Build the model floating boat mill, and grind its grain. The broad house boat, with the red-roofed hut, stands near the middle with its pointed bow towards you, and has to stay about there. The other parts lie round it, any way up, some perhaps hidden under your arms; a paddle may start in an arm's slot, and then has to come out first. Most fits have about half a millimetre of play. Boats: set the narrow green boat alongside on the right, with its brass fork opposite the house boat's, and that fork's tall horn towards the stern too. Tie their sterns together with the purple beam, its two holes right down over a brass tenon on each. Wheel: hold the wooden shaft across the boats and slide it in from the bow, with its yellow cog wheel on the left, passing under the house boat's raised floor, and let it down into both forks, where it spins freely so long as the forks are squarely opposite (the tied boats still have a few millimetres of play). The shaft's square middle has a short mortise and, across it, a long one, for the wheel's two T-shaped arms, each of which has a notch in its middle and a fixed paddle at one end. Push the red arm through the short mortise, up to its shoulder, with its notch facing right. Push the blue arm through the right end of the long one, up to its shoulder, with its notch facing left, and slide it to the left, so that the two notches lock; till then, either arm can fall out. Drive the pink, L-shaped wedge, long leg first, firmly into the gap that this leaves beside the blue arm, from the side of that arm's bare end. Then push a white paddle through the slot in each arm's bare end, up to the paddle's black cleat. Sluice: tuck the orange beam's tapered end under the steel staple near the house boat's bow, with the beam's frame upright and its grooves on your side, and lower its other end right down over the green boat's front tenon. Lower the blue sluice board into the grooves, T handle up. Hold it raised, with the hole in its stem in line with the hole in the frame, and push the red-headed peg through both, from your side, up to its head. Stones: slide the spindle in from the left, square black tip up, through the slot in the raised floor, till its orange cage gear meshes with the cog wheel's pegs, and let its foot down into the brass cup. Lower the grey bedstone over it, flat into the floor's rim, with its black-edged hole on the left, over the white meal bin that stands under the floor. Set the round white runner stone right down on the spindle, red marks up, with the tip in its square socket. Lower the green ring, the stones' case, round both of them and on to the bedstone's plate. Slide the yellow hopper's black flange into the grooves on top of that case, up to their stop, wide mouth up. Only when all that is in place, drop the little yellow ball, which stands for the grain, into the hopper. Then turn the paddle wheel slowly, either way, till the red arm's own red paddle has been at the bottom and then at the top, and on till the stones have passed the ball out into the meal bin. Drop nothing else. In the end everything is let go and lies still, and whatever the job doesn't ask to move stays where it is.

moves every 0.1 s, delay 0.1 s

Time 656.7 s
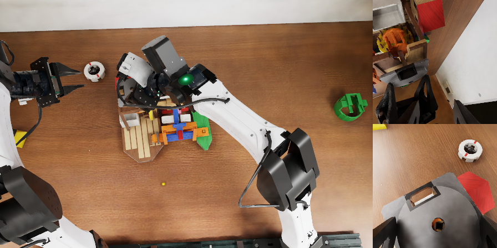C568 R467681346436572526536499593069 L440663344562563547476458588030

R502500502
R501500502
R501500501
R501500501
R502500502
R502500502
R502503502500500500509
R501506501
R501506501
R502507501
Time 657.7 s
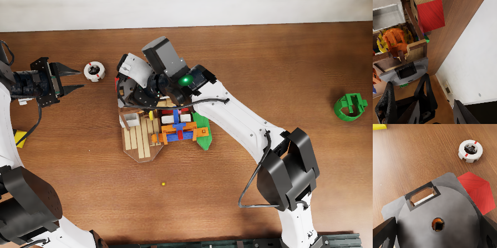C568 R467682346435572525535498594070 L440663344562563547476458588030

R502507502
R502507502
R502508502
R502509502
R502509501
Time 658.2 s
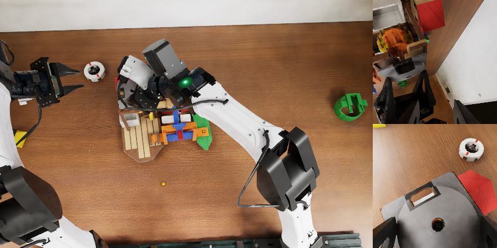C568 R467684346435571526535498594070 L440663344562563547476458588030

R502509501
R502509502
R502509501
R502507501
R501504502
